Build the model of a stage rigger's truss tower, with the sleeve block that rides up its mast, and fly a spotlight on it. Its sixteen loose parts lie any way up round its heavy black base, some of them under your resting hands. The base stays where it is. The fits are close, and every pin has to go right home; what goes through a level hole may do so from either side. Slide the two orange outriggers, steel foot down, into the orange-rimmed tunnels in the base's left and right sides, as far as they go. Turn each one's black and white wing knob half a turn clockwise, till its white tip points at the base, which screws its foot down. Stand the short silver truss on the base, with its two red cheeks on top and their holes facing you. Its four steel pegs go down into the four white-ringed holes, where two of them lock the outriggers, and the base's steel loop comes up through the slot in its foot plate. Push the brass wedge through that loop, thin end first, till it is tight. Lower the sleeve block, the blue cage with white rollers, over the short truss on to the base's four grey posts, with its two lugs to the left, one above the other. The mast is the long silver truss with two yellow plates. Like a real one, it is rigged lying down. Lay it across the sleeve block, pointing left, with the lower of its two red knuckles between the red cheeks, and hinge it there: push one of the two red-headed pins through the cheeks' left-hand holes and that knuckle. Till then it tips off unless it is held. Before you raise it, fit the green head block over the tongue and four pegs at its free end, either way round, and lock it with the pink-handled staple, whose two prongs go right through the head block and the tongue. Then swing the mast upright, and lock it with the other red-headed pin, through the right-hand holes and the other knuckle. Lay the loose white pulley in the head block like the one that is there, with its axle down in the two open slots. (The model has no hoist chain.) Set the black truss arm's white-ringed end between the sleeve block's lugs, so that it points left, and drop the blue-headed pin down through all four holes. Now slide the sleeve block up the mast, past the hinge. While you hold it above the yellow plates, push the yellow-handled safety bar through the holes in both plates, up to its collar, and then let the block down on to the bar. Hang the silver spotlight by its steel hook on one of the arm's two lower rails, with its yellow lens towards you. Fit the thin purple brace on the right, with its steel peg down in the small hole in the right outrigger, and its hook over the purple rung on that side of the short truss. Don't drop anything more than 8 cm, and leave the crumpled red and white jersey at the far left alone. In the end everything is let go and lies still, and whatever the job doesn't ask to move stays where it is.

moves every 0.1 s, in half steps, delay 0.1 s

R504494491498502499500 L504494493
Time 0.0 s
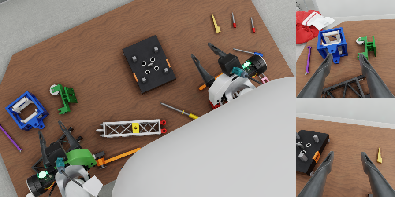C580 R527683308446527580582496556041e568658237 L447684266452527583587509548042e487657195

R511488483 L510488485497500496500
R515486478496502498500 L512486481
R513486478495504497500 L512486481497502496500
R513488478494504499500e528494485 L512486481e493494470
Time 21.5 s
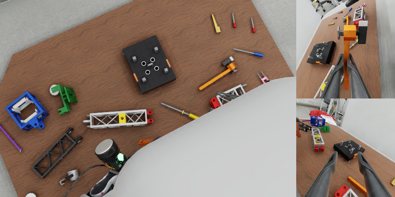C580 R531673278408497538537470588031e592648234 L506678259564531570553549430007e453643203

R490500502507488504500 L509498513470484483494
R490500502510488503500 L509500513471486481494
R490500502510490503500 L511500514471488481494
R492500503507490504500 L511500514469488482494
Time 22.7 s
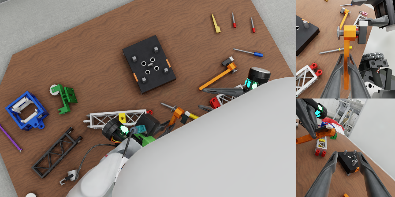C580 R526674279402488517521458588031e587652244 L511678268566549558574475438007e458647210

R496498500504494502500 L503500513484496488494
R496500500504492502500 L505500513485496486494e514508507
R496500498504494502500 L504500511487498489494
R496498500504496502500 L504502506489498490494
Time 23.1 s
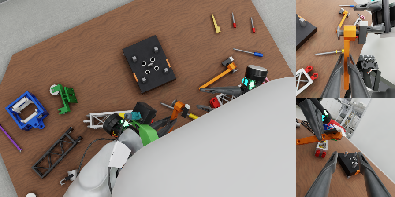C580 R525674279402487513518455588031e586652246 L512678270569548554572461442007e460648212

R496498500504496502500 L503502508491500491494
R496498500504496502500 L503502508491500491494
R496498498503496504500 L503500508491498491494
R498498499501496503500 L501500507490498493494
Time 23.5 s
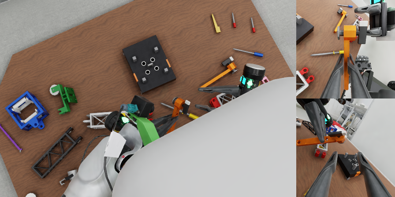C580 R524674280402486511516454587031e585652247 L512678272572547551569452446007e461648213

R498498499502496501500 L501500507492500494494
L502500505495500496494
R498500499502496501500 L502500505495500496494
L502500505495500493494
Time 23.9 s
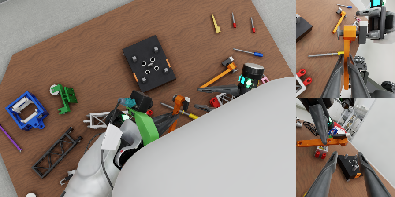C580 R523674279401486509515453587031e585652247 L513678273574546549567447449007e462648214

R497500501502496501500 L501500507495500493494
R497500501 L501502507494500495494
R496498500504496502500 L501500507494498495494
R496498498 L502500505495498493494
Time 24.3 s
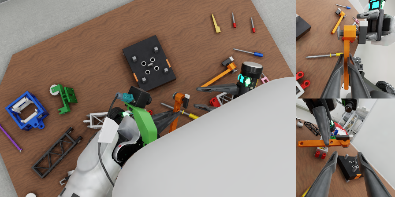C580 R523674280401485507513452587031e584652248 L513678274576545547564441451007e463648216

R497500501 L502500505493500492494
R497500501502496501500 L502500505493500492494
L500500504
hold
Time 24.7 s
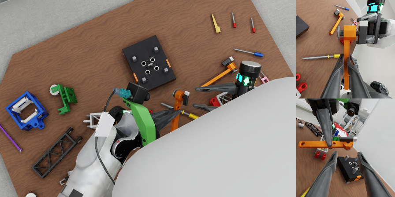C580 R523674280401484505512451586031e584652249 L514678275578543545561436454007e464649217

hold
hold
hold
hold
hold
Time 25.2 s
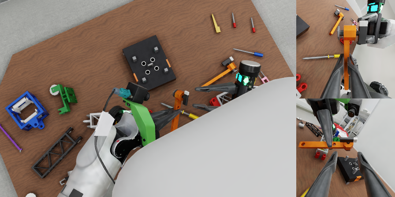C580 R523674280401484504512451586031e583653249 L514678275578543545561436454007e464649217

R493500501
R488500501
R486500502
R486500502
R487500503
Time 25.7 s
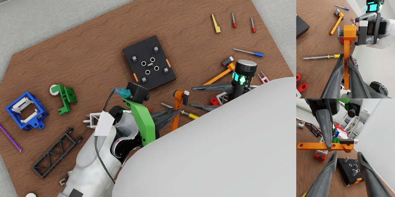C580 R520674280401484504511451586031e582653250 L514678275578543545561436454007e464649217

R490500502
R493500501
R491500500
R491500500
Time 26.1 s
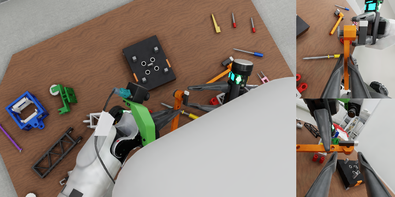C580 R519674280401484504511451586031e581653250 L514678275578543545561436454007e464649217

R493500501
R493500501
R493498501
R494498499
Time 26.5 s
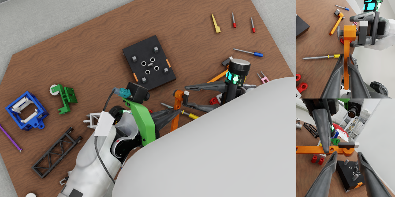C580 R517673280401484504511451586031e580654250 L514678275578543545561436454007e464649217

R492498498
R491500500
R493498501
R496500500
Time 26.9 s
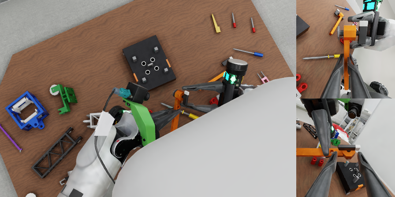C580 R516673280401484504511451586031e579654251 L514678275578543545561436454007e464649217

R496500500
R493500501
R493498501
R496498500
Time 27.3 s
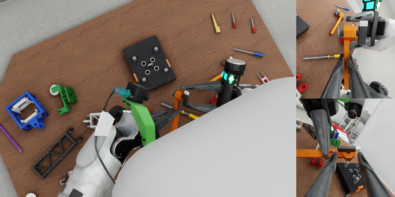C580 R515673280401484504511451586031e579654251 L514678275578543545561436454007e464649217

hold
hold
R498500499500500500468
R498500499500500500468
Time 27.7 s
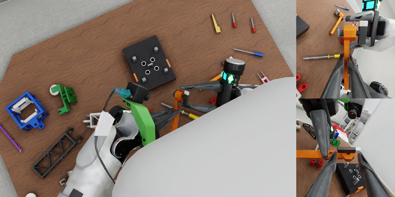C580 R515673280401484504511451586025e579654251 L514678275578543545561436454007e464649217

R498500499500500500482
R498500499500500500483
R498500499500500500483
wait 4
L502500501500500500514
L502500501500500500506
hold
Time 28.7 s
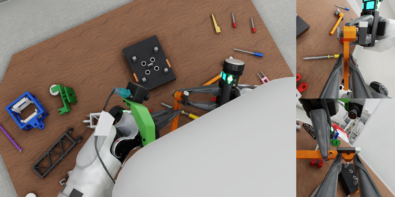C580 R515673280401484504511451586018e579654251 L514678275578543545561436454012e464649217

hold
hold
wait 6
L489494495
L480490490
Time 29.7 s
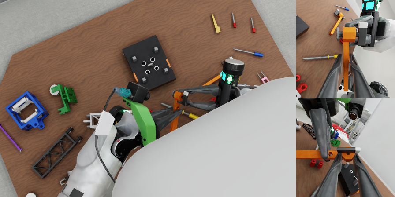C580 R514673280401484504511451586018e579654251 L513678275578543545561436454013e464648216

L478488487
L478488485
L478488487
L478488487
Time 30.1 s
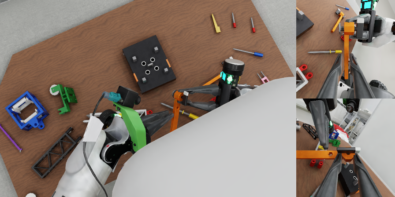C580 R514673280401484504511451586018e579654251 L509676272578543545562436454013e460647214

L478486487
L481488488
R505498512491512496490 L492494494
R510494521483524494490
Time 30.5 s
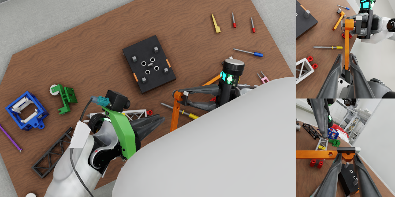C580 R515673281401485506513451587018e579654250 L505673270578543545562436455013e457645211

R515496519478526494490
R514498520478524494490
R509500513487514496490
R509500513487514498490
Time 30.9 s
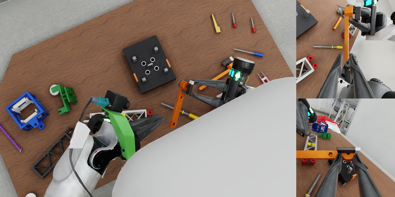C580 R517672286404492525526462589018e581654246 L505673270578543545562436454013e457645211

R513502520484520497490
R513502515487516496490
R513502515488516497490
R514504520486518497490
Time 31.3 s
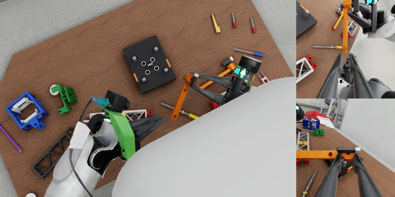C580 R520672290407497537536470588018e582654243 L505673270578543545561436454013e457645211

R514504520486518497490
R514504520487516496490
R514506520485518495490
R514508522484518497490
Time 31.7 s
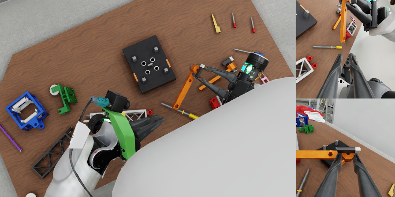C580 R523673295413505549547477585018e582654241 L505673270578543545561436454013e457645211

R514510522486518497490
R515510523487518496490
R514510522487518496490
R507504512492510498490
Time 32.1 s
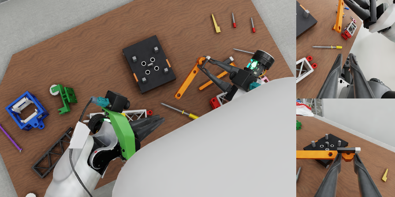C580 R526675300421514560558485580018e581655240 L505673270578543545561436454013e457645211

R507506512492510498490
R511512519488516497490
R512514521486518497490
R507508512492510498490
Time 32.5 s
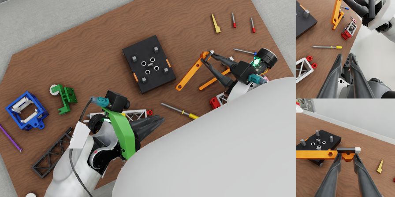C580 R528677303428520566566489575018e580655240 L505673270578543545561436454013e457645211

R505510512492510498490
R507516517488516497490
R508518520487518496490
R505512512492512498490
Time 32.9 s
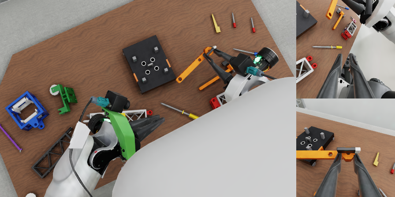C580 R530680307435527571573493568018e577656241 L505673270578543545561436454013e457645211

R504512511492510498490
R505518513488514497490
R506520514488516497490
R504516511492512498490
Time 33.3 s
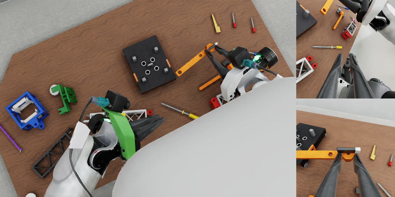C580 R532683310443534575579496561018e575656241 L505673270578543545561436454013e457645211

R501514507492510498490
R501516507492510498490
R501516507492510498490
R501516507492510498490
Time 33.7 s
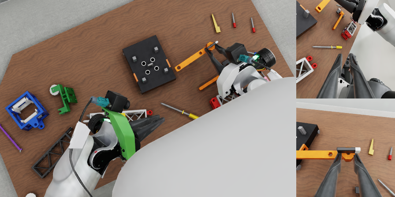C580 R532687311450540577584498555018e572657242 L505673270578543545561436454013e457645211

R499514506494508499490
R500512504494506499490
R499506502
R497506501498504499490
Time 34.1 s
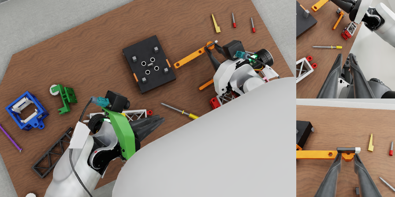C580 R533689313455544578586500550018e570657243 L505673270578543545561436454013e457645211

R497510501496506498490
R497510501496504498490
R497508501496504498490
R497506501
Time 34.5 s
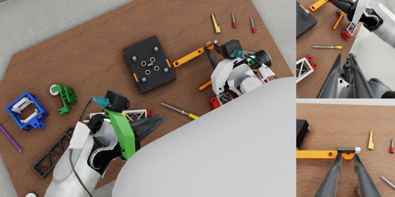C580 R533691313458546578588500547018e569657244 L505673270578543545561436454013e457645211

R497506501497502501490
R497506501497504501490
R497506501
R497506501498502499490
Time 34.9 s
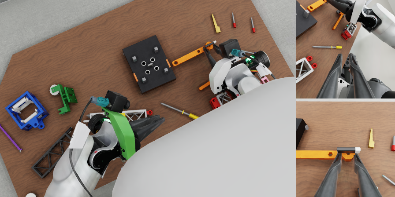C580 R532693314460547579589501545018e568658244 L505673270578543545561436454013e457645211

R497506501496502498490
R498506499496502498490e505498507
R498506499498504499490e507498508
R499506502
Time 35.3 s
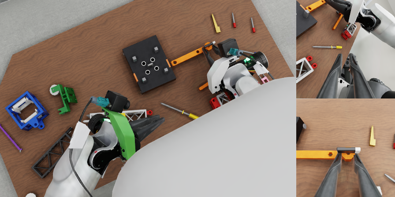C580 R532694314463549578590501543018e568657245 L505673270578543545561436454013e457645211

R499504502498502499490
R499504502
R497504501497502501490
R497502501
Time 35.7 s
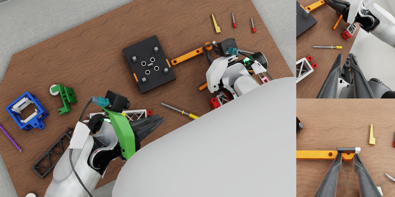C580 R532695314464551578591501541018e568657246 L505673270578543545561436454013e457645211

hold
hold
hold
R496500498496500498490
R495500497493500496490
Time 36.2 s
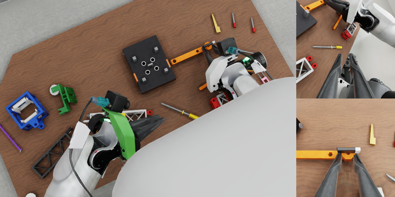C580 R532695314465551578591501541018e567657246 L505673270578543545561436454013e457645211

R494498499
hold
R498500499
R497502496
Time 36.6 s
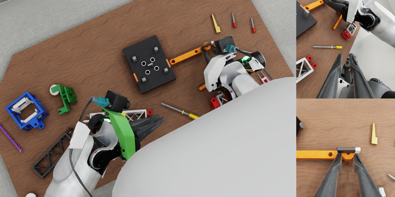C580 R532695314465553577591501541018e567657246 L505673270578543545561436454013e457645211

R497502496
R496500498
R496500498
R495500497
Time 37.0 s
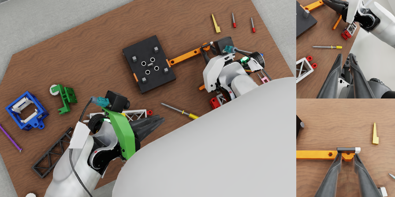C580 R531695314465554577591501541018e567657246 L505673270578543545561436454013e457645211

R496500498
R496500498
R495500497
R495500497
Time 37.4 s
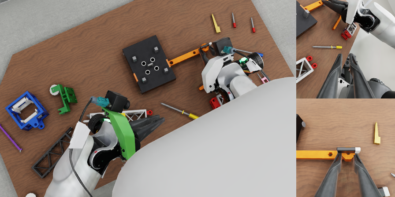C580 R530695313465554577591501541018e567657246 L505673270578543545561436454013e457645211

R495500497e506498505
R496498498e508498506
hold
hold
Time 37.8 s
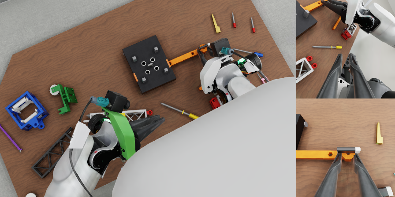C580 R530695313465554577591501541018e567657247 L505673270578543545561436454013e457645211

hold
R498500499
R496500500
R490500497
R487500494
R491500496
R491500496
